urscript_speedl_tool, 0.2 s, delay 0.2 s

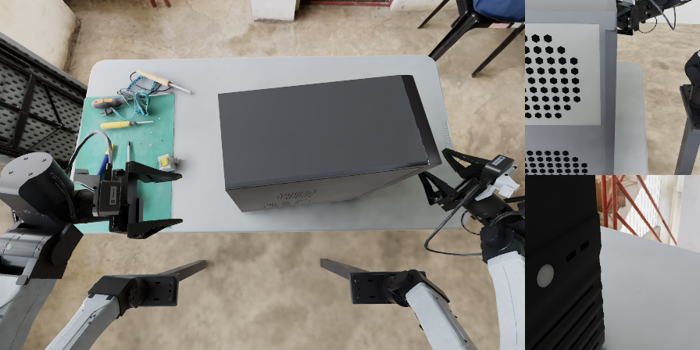R 384 498 159, -58 14 80, 81 1 58, 78. L -156 412 69, 99 11 12, 12 -3 -99, 77. Camera 711, 0 97 26, 100 0 0

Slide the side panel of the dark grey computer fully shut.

halt
